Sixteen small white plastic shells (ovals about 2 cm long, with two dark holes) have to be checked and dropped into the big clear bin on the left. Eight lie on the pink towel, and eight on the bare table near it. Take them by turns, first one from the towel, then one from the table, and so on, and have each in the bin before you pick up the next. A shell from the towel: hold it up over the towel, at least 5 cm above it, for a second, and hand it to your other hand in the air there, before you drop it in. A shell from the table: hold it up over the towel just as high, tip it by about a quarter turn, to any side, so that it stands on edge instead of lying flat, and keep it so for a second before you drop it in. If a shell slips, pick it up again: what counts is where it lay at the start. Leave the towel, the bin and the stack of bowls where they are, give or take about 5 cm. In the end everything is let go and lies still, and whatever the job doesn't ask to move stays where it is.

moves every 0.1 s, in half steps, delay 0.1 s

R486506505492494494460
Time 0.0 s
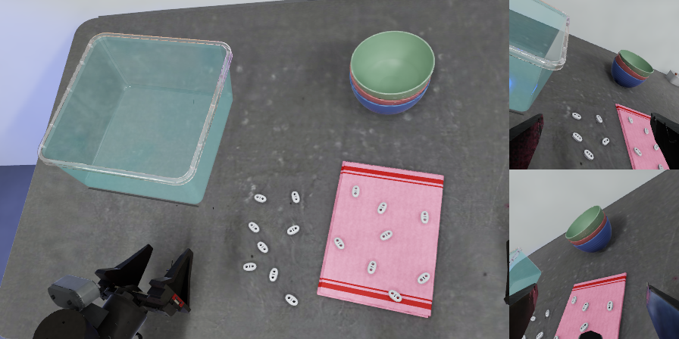C561 R569664303478522595580559505088 L449666308543521588582451472088

R474512509485488489460
R447530519467476476460
R425544526454466464471
R409558528446460457483
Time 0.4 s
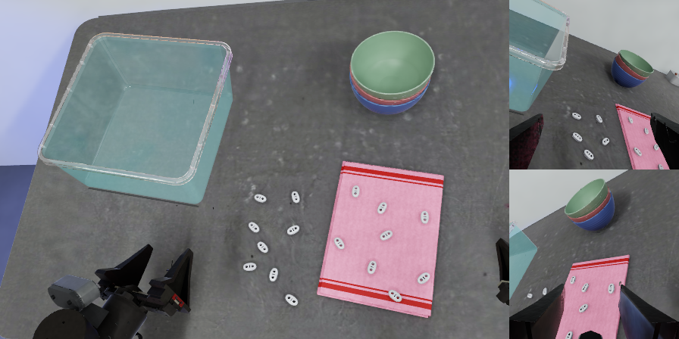C561 R557670307467549580588547507030 L449666308543521588582451472088

R407562528444460453494
R403562529442460453500
R403562531442460453500
R401558533446460453500
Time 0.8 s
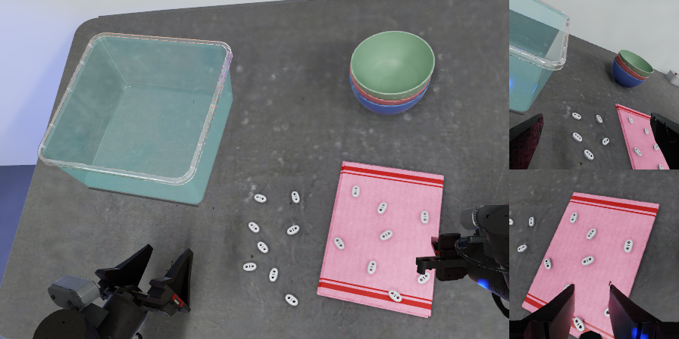C561 R537682314470584546595524519027 L449666308543521588582451472088

R399556533448458450500
R399562527450458452500
R405570519452458452500
R426574505460462458500
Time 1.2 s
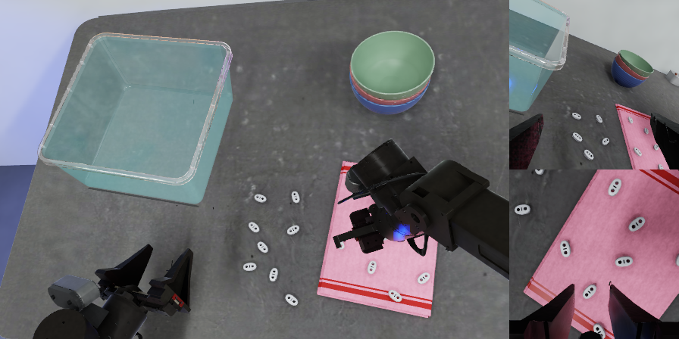C561 R516693321488599512591506540027 L449666308543521588582451472088

R446574497468468465500
R476558493479480477500
R494544494489490486500
R504522496494498492500
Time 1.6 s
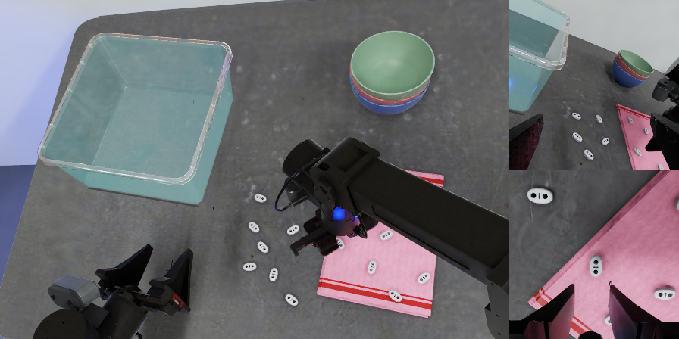C561 R510702320499600501586500551027 L449666308543521588582451472088

R504512500
R504508498
R504508498
R504508498
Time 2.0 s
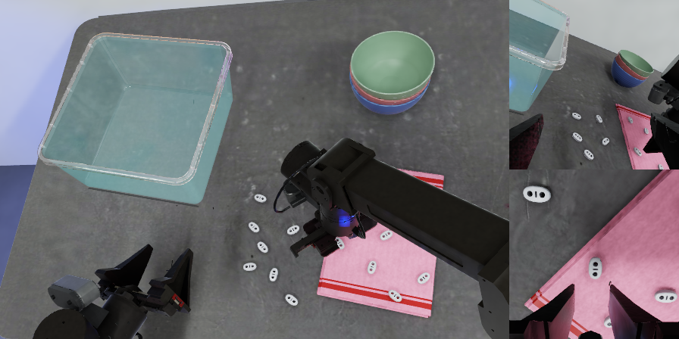C561 R510702321499600501586500551027 L449666308543521588582451472088

R504508498
R506508496
R506508496
R506508496
R506508496
R506508496
R504508498
R502504500
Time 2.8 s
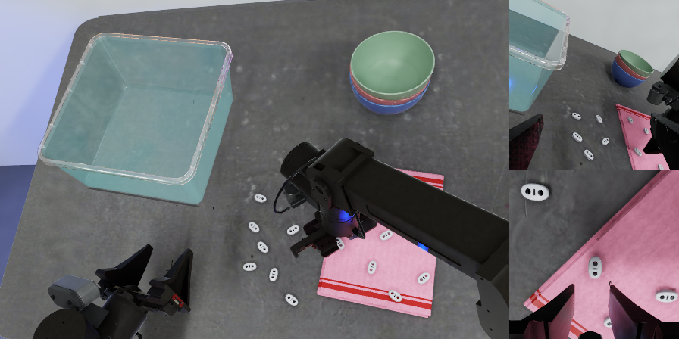C561 R510703320501600499586500551027 L449666308543521588582451472088

hold
hold
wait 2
R500512504 L500500500500500500460
R498522508500502500500 L500500500500500500460
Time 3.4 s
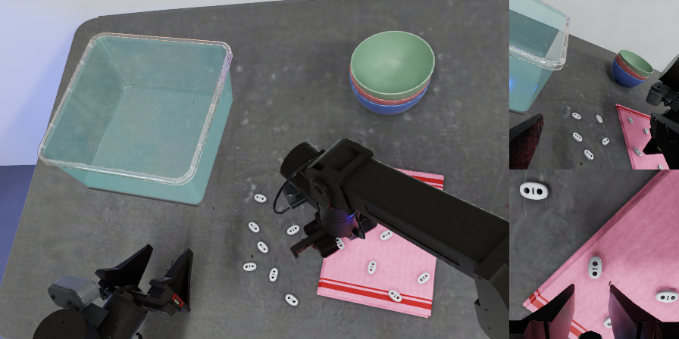C561 R510704320501600499586499551027 L449666308543521588582451472065

R498532508 L500500500500500500460
R500534506 L500500500500500500464
R500528504 L500500500500500500476
R500518504 L500500500500500500490
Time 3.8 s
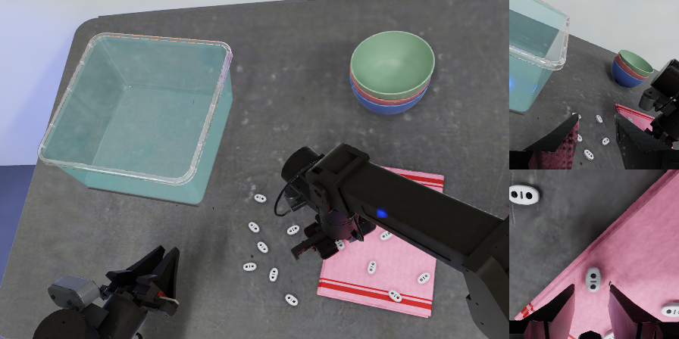C561 R510709321501600499587499550027 L449666308543521588582451472020

R500510502502502502473
R500506502502502500473
R500504500500502500486 L514502505496506500500
R500504500500500500489 L531504511490514502500
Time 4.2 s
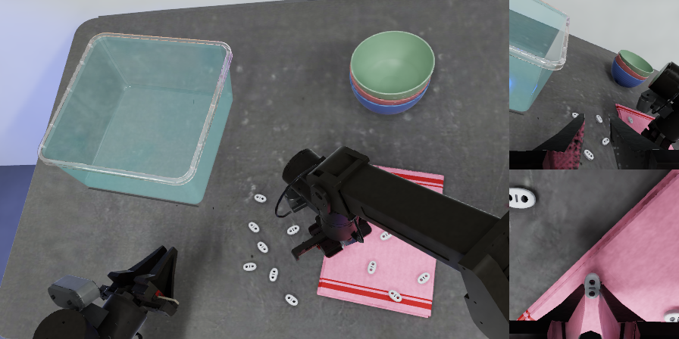C561 R510710321501600499587500550011 L451667308546524586581450471019

R502484502504496502489 L565506523480528507500
R502464504508490504489 L594506532474538509500
R509446514529464513490 L616512539471542511500
R515438517547442520490 L624512542469544511500
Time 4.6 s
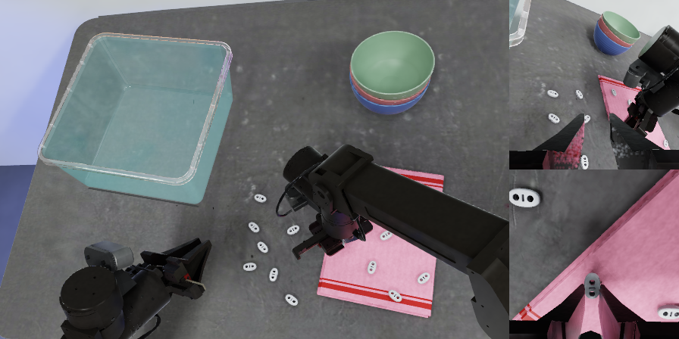C561 R511705322498600505583499556011 L467670313561541568577448463019

R515442525563426525490 L630510544468544510500
R513446529571422529490 L632508544468544508500
R511444529574422531490 L634512540468544508500
R505436530574422533490 L632518534470542507500
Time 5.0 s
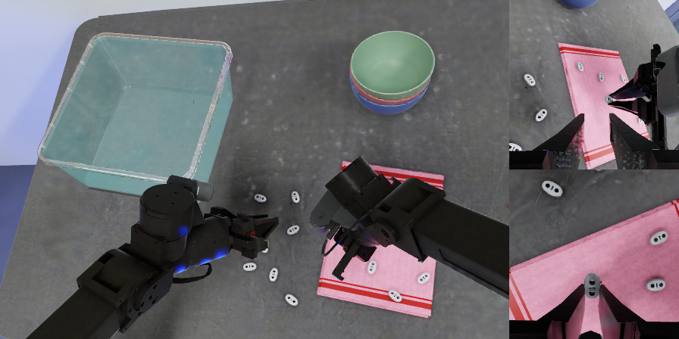C561 R518695325469587539547478585011 L495673323573559534567443454019

R499438524568428531490 L613528523476532505500
R497442518559436527490 L593536516482522503500
R492456510543454520490 L560532509490512502500
R492466506533468514490 L538524506494506500500
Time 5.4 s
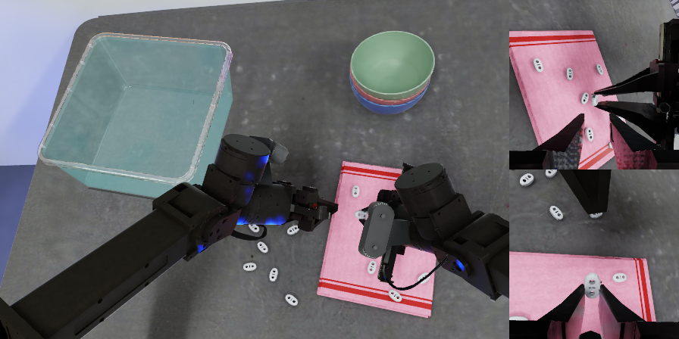C561 R519688328445568548525458587011 L510679326575563518563440451019

R490480500518482509490 L518510505
R492486500508490506490 L508504506
R492488498504494506490 L504500502
R494490498502496504490
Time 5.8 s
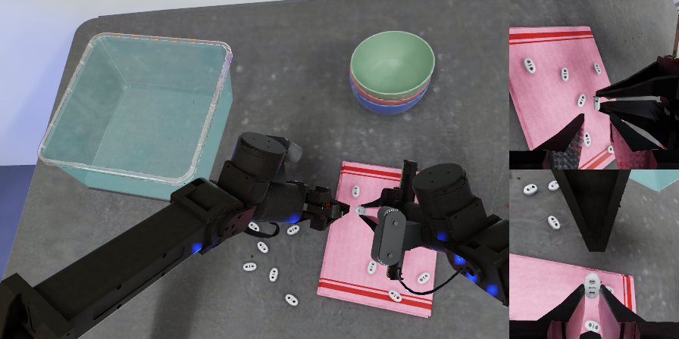C561 R519686328441564549520453586011 L512680326576563517562439451019

R494490498502496504490
R494490498502496504490
R494490498502496504490
R494490498502496504490
R494490498502498506490
R494490500502498506490
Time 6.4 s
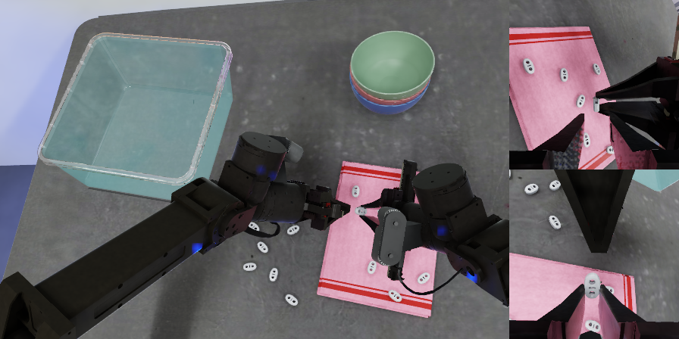C561 R519686328441564549519452586011 L512680326576563517562439451019

R494490500502498506490
R494490498502498504490
R494490498502498504490
R494490498502498504490
R494492498
R494492500
R494494500
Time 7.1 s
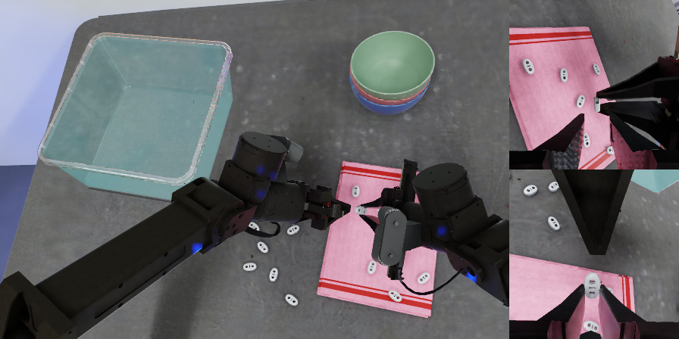C561 R519686328441564549519452586011 L513680326576563517562439451019

R494494500
R496494500
R496494500
R494494500
R494494498
R494494500
R496494500
R496494500
R496494500
R494494500
R494494500 L508508500
R494494500 L516516499500500498500
R496494500 L520522501500500496500
R496492500 L520524503
R496494498 L516516503
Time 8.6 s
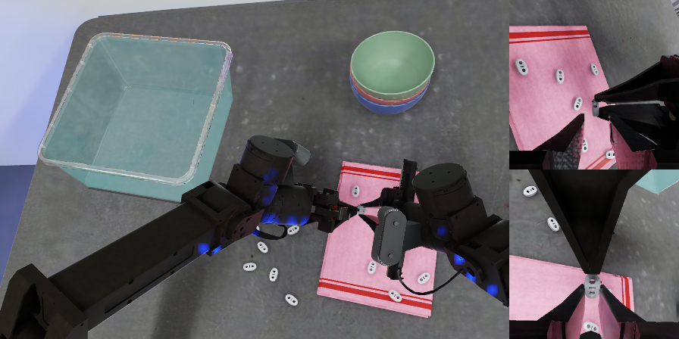C561 R519686328440563549519452585011 L516683326577561516560437451019

R496496498 L512510503
R496496498 L504506504500500502481
R496496498 L500504504500500502481
R496496498 L498502500500500500493
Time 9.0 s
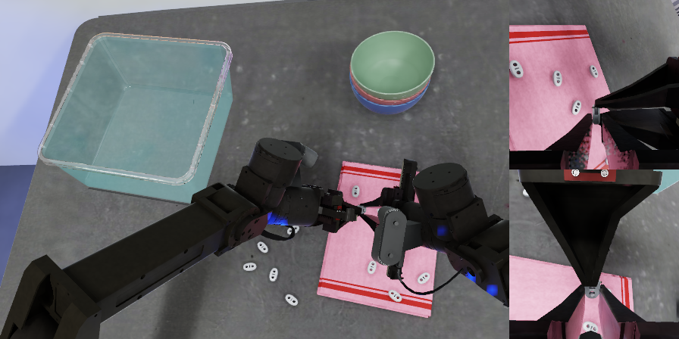C561 R519686328440563549520452585011 L518685326577562516561437451005

R496496498 L498500500500500500495
R496496498 L498500500500500500495
R496496498 L498500500500500500495
R496496498
R496496498
R496496500
R496496500
R496496498
R496496500
R496498500
R496498498
R496498498
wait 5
R498498500500498502515
R498498500500498502516
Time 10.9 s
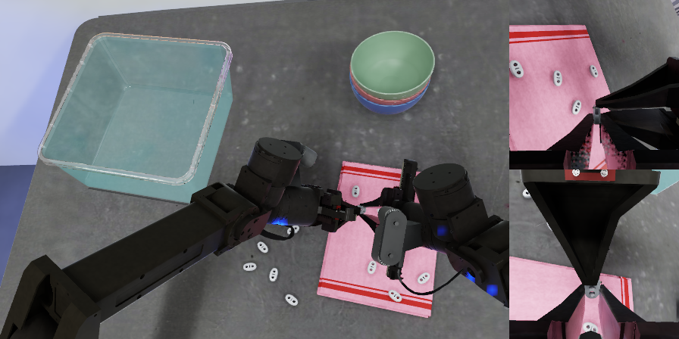C561 R518685328440563549520452585013 L517685326577561516560437451005

R498498500500498502513
R510506504500504496500
R512508505500506494500
R512510505500506494500
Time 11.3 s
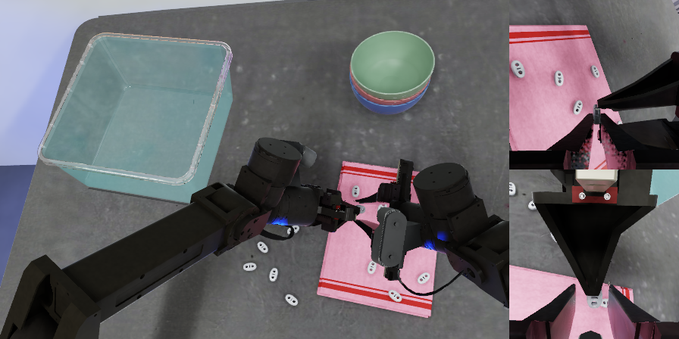C561 R516684327436560548519452586025 L517685327577562516561437451005

R514510505500506494500
R514510507500506494500 L484488501
R514512505498506492500 L468478502500498502495
R526504501494512492500 L423462520504494510495
R538498494490516492500 L390454535507492518495
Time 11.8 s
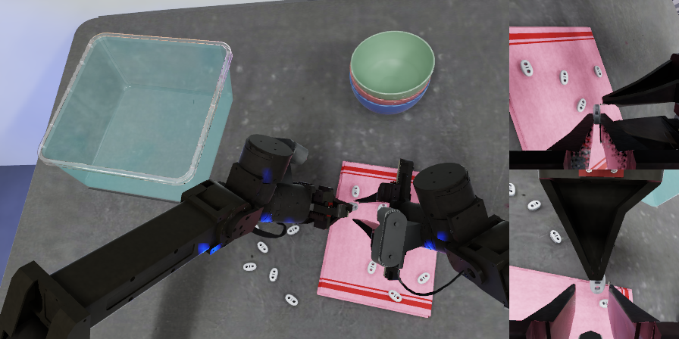C561 R517683326436561547519454586025 L508680329574564520565440453005

R552506502472540491500 L366452552507486524495
R563520511455562488500 L362458553507486526495
R571536517443580485500 L360460555507484530495
R573544515439588485500 L361458557509484530495
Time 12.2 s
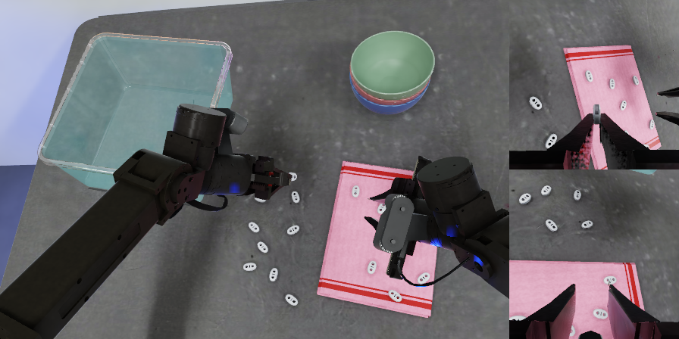C561 R525684328454575548548476584025 L482670342560573532578454459005

R573548513439594485500 L361462559509484530495
R575548510441594485500 L359472561508484532495
R574546508443594485500 L361498563502486534495
R576542506443594487500 L361516565498488534495
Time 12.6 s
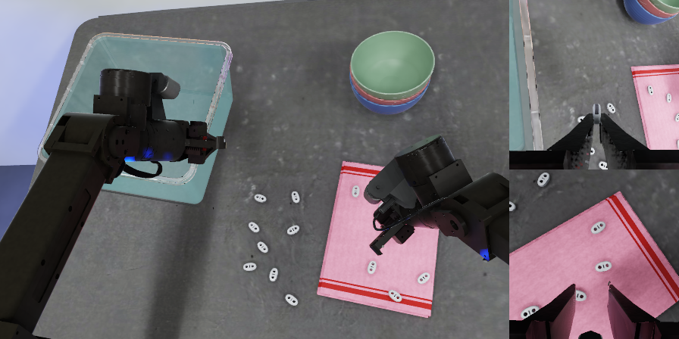C561 R532690330477590537582497558025 L458665354543580542589469466005

R576538504443592487500 L367548562494490534495
R576536500443592485500 L375570562492490534495
R568538497449578482500 L391596557488492533495
R560540491457566484500 L403610557487494531495
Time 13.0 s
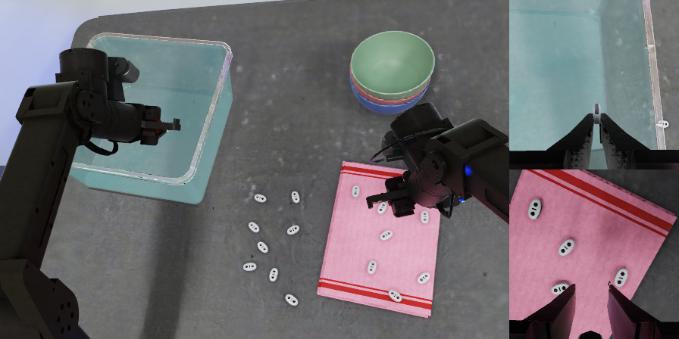C561 R541696333493599512600506507025 L434677366522589540596488475005

R545538488471542485500 L426618552491496524495
R535534488483526487500 L446616547495498520495
R528520493491512488500 L474588535499500512495
R524510495495504488500 L489560525500500506495
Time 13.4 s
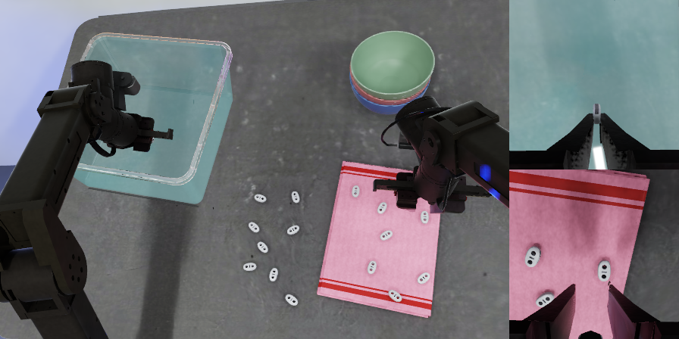C561 R544702332495600501599505486025 L423698374509593535597499477005

R524506495495502488500 L499526514502500502517
R524506495495500488500 L500512506500500502517
R526506495495500488500 L502488494498500500527
R526504495497500488500 L503470486498502500516
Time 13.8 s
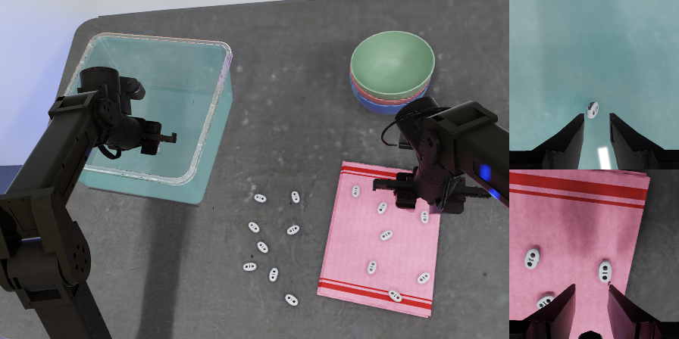C561 R544702332495600501599505486025 L422701375508593536597501478027

R526504495497500488500 L520432465496502500509
R526504493497500486500 L536398448496504502500
R526504493497500486500 L557388429494508504500
R524504493495500488500 L568396415492508506500
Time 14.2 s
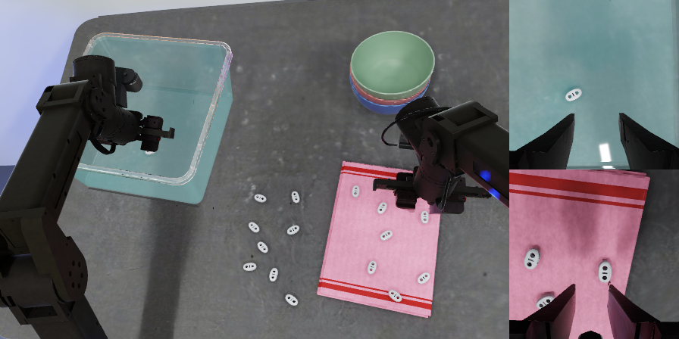C561 R544702332495600501599505486025 L430681366507593535596503474035

R526504493495500488500 L575412402492510504500
R526504493497500488500 L579418396492512504500
R526504495497500488500 L583442388492514504500
R526504495497500486500 L587466384490516504500
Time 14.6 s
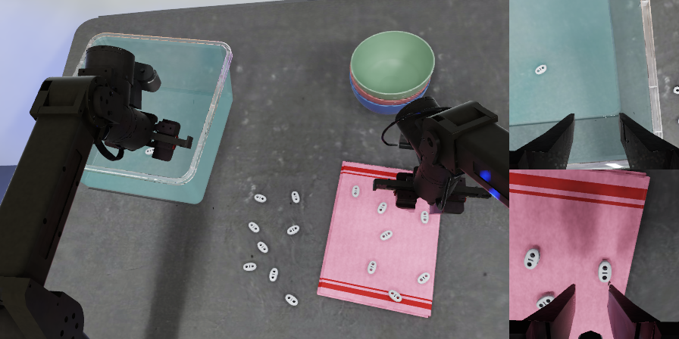C561 R544702332495600501599505486025 L444668350507594532594505465035

R524504495497500486500 L589506384484516505500
R524504495497500488500 L589536388480514507500
R526504495497500488500 L585564394478512509500
R526504495497500488500 L581574402480512511500
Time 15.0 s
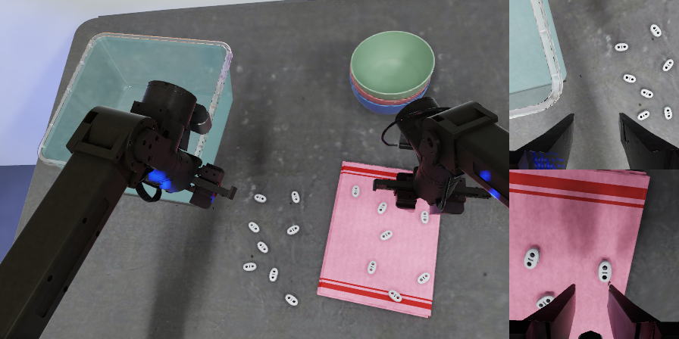C561 R544702332495600501599505486025 L463675326506598519588504452035

R526504495497500488500 L580580408480510509500
R524504495497500486500 L580582412482510509500
R526504495495500486500 L580584416482510509500
R522504495498500490500 L580586416484510507500
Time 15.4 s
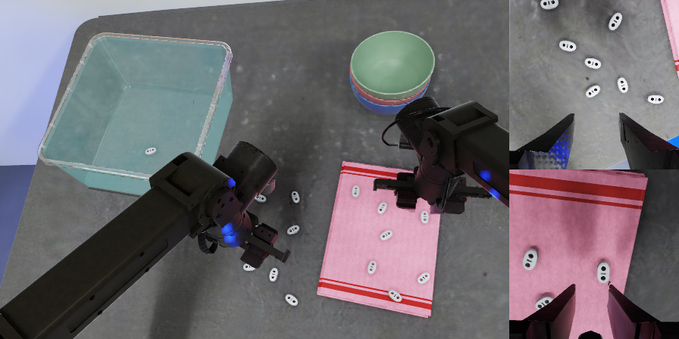C561 R545702332497600501599503486025 L477689310501600507583503444035

R518504495498500490500 L565578433486508505500
R518504495498500490500 L551572446488506503500
R518502495498500490500 L529554469494502500500
R518502497498500490500 L513540481
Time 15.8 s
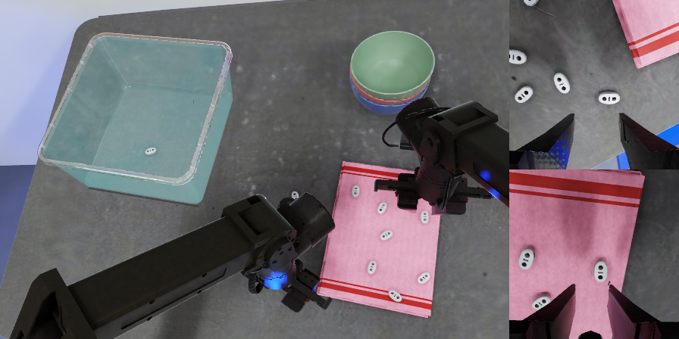C561 R545702332497600500599503486025 L487703299499600500579501439035

R518502497498500492500 L504518496
R516502497498500492500 L502508498
R518504497498500492500 L500502496
R516504495498498492500 L498502496
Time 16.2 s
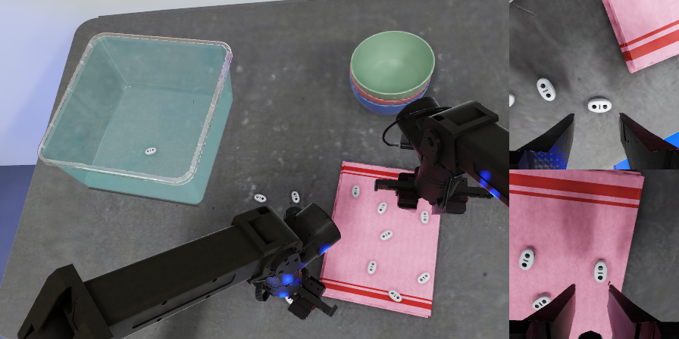C561 R545702332497600500599503485025 L488705299500600501580500440035

R516504495498498492500 L498502496
R516504495498498490500 L498502496
R516504495498500490500 L498502496
R518504495498500490500 L496500496
R518502495498500490500 L496500496
R518504495498500490500 L498500496
R518504495498500490500 L498500496
R518504495498500492500 L498500496
R518504495498500490500 L498500496
R516504495498500490500 L498500496
R516502495498500492500 L498500496
R518502495498500492500
R516502495498500490500
R516502495498500490500
R518502495498500492500
R516502497498500492500
R516502497498500492500
R516502495498500492500
R516504497498500492500
R516504495498500492500
R516502495498500490500
R516502495498500490500 L502512500
R516502495498500492500 L502524500
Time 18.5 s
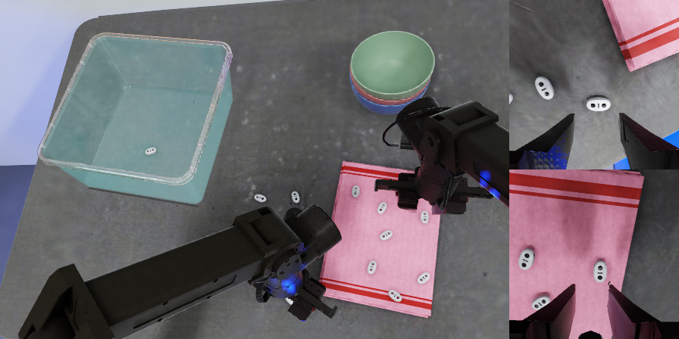C561 R545702332497600500599503485025 L488706299499600500580500440035

R518502497498500492500 L504532502
R516504497498498492500 L504534504
R516504495498498492500 L504526504
R516502495498500492500 L504516502
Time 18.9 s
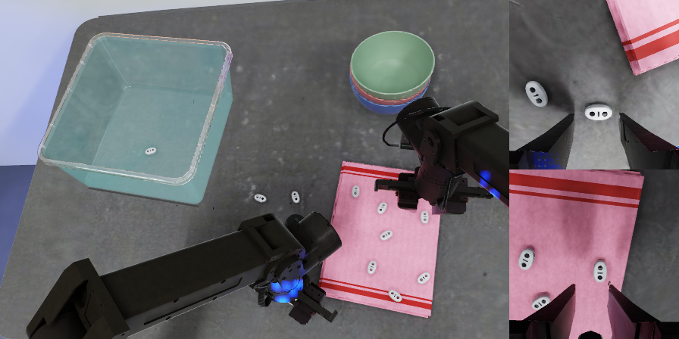C561 R545702332497600500599503486025 L488711298499600500580501440035

R516502495498500492500 L504508504500502498473
R516502495498500492500 L502506502500502500473
R516504495498500490500 L502504502500502500484
R516504495498500490500 L500502502500500500488
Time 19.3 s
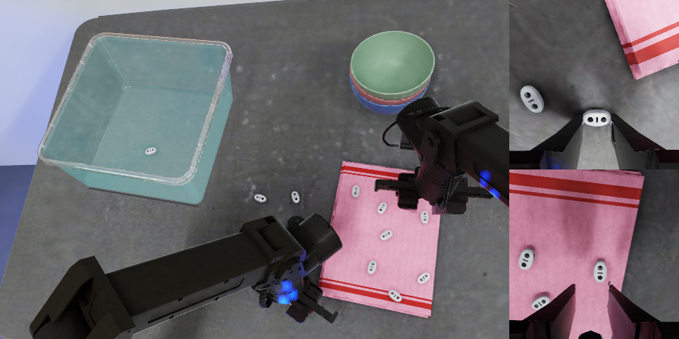C561 R545702332497600500599503486025 L488712298499600500580500440021

R518504495498500490500 L504486506504500496488
R518502495498500492500 L508470508506502492488
R518502495498500492500 L527446525525502469490
R516504495498500492500 L544432538542500448490
